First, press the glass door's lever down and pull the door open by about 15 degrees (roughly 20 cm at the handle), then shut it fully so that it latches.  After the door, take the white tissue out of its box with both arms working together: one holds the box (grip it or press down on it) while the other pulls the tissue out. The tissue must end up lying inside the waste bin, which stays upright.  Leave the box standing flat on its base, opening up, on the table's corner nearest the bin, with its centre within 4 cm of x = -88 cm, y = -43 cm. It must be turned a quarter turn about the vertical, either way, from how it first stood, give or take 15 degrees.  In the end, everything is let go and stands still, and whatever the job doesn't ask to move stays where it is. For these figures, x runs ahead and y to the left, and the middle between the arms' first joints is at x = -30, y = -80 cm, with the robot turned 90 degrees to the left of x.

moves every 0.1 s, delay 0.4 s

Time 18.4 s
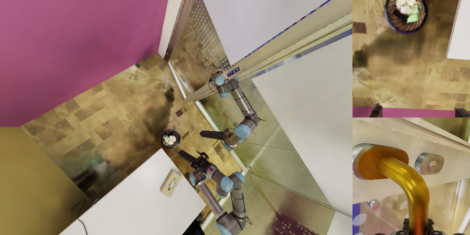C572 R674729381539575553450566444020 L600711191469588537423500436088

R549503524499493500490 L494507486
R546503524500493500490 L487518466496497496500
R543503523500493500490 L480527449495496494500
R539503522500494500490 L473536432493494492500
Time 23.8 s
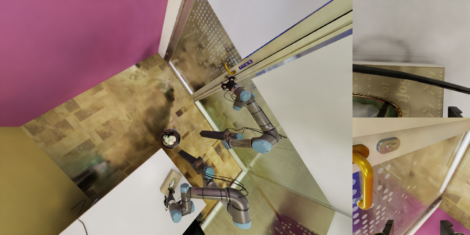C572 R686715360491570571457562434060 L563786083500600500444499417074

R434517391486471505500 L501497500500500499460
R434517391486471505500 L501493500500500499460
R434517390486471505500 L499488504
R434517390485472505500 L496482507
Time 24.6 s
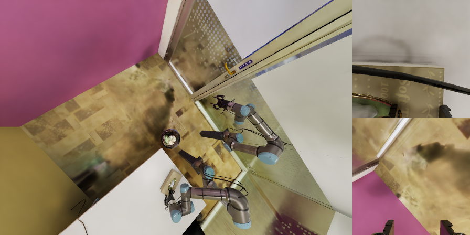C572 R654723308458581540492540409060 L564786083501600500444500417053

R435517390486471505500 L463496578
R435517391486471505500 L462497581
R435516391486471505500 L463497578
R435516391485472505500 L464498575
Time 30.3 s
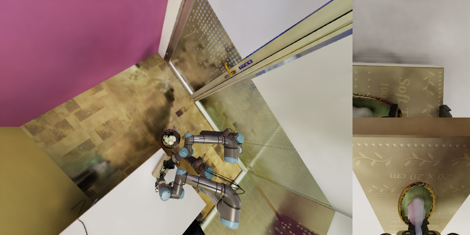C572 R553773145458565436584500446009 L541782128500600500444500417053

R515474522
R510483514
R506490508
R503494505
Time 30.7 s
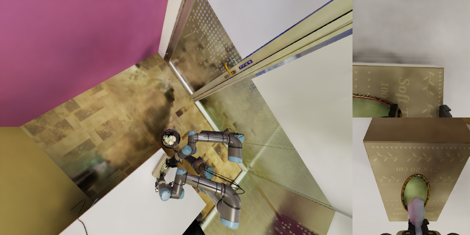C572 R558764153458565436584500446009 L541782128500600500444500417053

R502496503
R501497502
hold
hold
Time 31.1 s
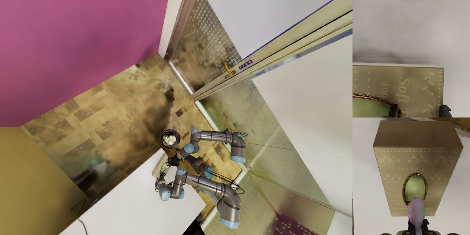C572 R560760156458565436584500446009 L541782128500600500444500417053

hold
hold
hold
R506502506
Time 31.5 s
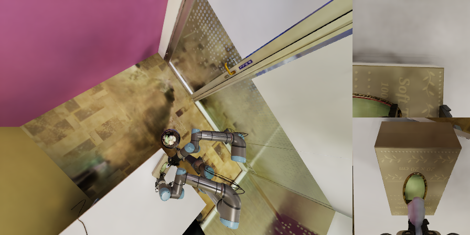C572 R561759157458565436584500446009 L541782128500600500444500417053

R512503513
R529505531
R544506547
R553519556502502497492 L502500499500497500490
R557530561504504495492 L503500498500495500490
R552554553510508489492 L508500496500488500490
R545575544514511484492 L513500494500481500490
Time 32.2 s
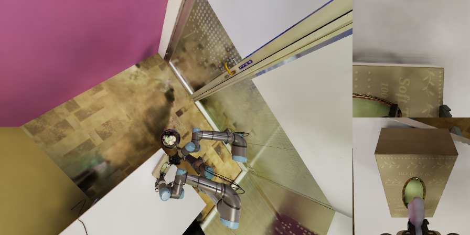C572 R565760161459565436584500446009 L541782128500600500444500417053

R537595534519514479492 L520500493500473500490
R531608527522517476492 L525500492500466501490
R527616522524518474492 L529500493500462501490
R525622519525519472492 L532500495500459501490
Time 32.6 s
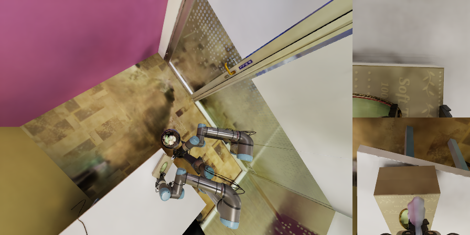C572 R577769175460570441582498442009 L542782127501600499449500414053

R525624518525520472492 L533500497500458500490
R525625517525520471492 L534500500500457500490
R524622517524519473492 L534500503500457500490
R525621518523517475492 L535500506500456500490
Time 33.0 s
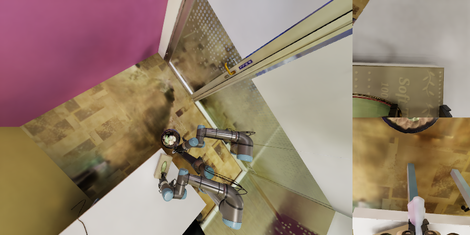C572 R584795182468586461572495431008 L548782126500600500475500403053

R526616520520514479492 L535500510500456500490
R528612521516512482492 L534500512500456500490
R530606524512508488492 L533500515500457500490
R531602526508506491492 L532501517500457500490
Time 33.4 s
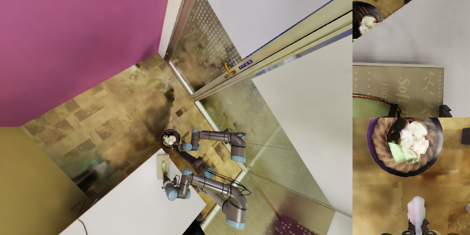C572 R589824186486598484558495419008 L556782126500600500511499401053

R530592525505503495492 L530501520500458500490
R530584525503502497492 L528501522500458500490
R524567521 L524501521500463500490
R519551516 L521500520500467500490
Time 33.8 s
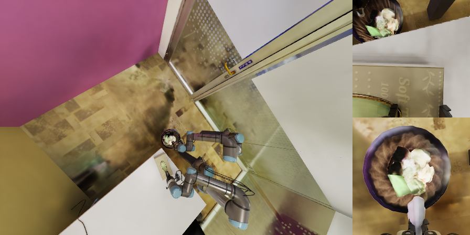C572 R596850191498600498550499414008 L564782129500600500546499411053

R513534511 L515503515500476500490
R508521507 L511507510500483500490
R505512504 L507511507500489500490
R503507502 L505513505501493501490
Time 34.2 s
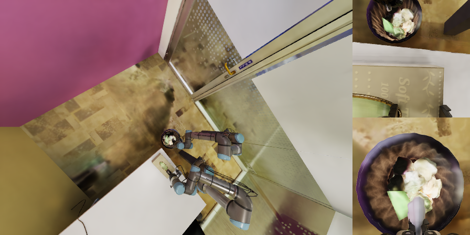C572 R602869197500600500549500413008 L570782135500600500572499431053

R502504501 L503512503501495500490
R502503500 L502511502500497500490
R502502500 L502508501
L501505501
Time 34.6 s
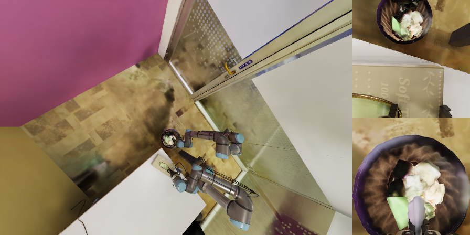C572 R603873198500600500549500413008 L572783137500600500581500442053

L501504500
L501503500
L501502500
L501502499
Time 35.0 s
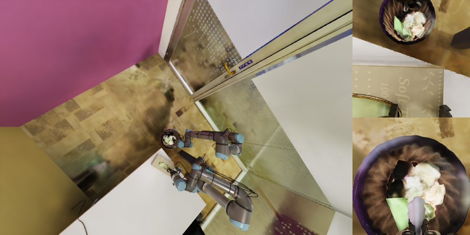C572 R604874199500600500549500413008 L572786138500600500583500444053

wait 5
R500507502 L501500500500500500519
R501514503 L501500500500500500519
R503535507 L500500500500500500519
R505554511 L500499500500500500519
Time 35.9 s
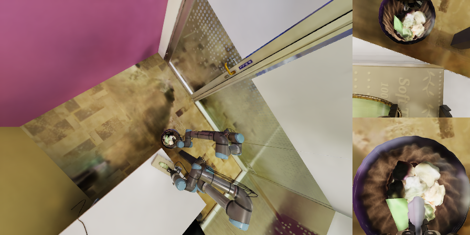C572 R604874199500600500549500413008 L572786138500600500583500444053

R507572515 L499499501501500501515
R508584518 L499498501
R509590519 L499495501
R509593519 L499492500
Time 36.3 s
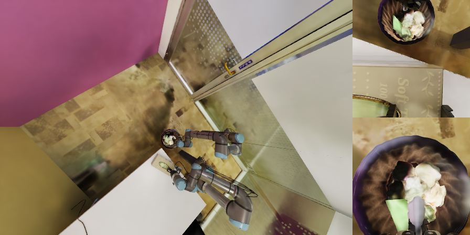C572 R604879199500600500549500413008 L573787137501600499583499444071

R508586516 L499484500
R506578512 L499476500
R504568508 L502464498
R503560505 L504456496
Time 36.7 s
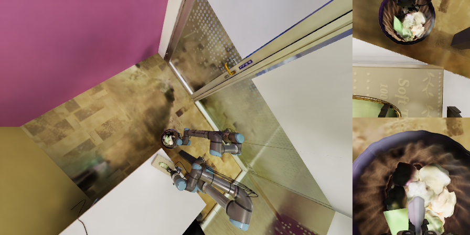C572 R606899204500600500549500413008 L573786138500600500583500444072

R502553503 L512446491
R501549501 L518438487
R501540501 L521438485
R500532500 L522440484
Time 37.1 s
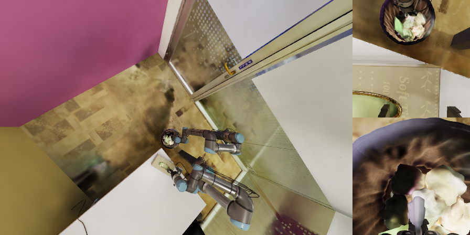C572 R607917206500600500549500413008 L573780137500600500583500444072

R500521500 L519451487
R500513500 L515462489
R500508500500500500540 L510475493
R500505500500500500540 L506485496
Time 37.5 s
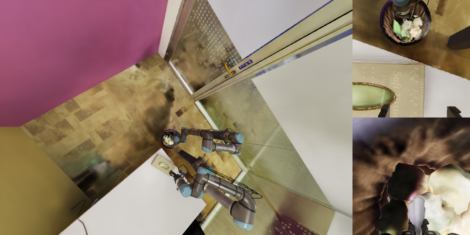C572 R608928207500600500549500413008 L577766135500600500583500444072

R500503500500500500540 L503492498
R500502500500500500540 L501496499
R500501500500500500537
R500500500500500500522
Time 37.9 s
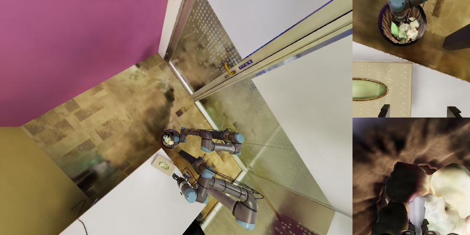C572 R608931207500600500549500413008 L581757132500600500583500444072

R500492500500500500509
R500483500
R501461500
R499440501
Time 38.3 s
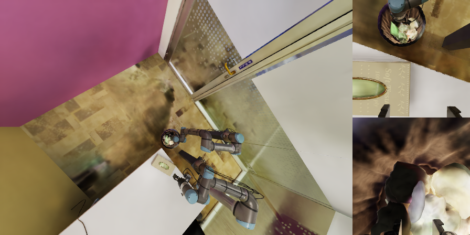C572 R608931207500600500549500413048 L581756132500600500583500444072

R499421501
R499409500
R500404500
R500403500
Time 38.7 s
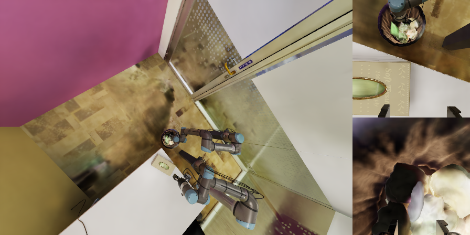C572 R608926207501600500549500413050 L581756132500600500583501444072

R500418500
R500433500
R500454500
R501471500
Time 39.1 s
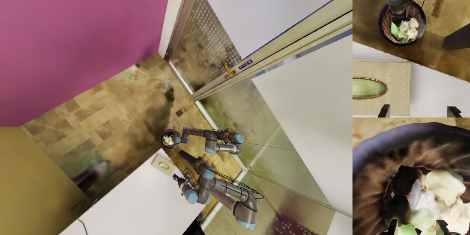C572 R608905207501600500549500413050 L581756132500600500583501444072

R500483500
R500491500
R500495500
R500496500
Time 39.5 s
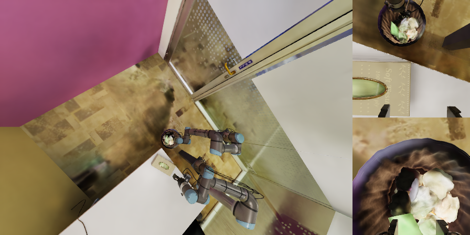C572 R608891207500600500549500413050 L581756132500600500583500444072

R500497500
hold
hold
hold
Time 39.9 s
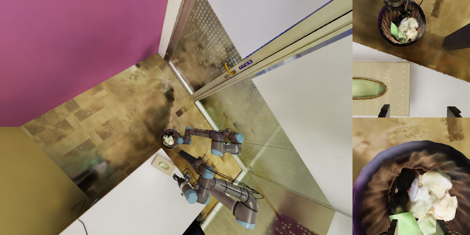C572 R608889207500600500549500413050 L581756132500600500583500444072

hold
hold
hold
hold
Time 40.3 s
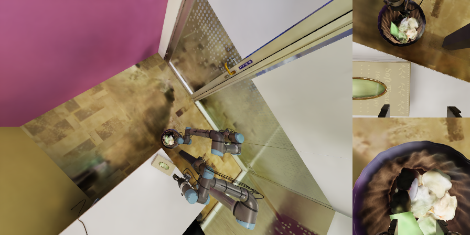C572 R608888207500600500549500413050 L581756132500600500583500444072

hold
hold
hold
hold
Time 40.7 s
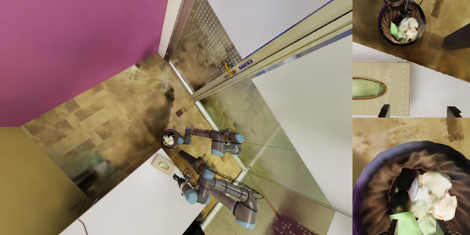C572 R608888207500600500549500413050 L581756132500600500583500444072

hold
hold
hold
hold
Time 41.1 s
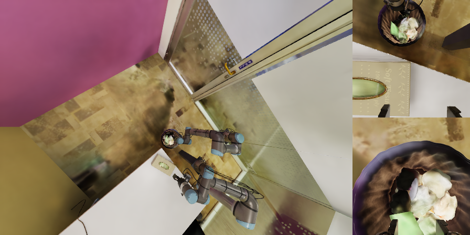C572 R608888207500600500549500413050 L581756132500600500583500444072

done
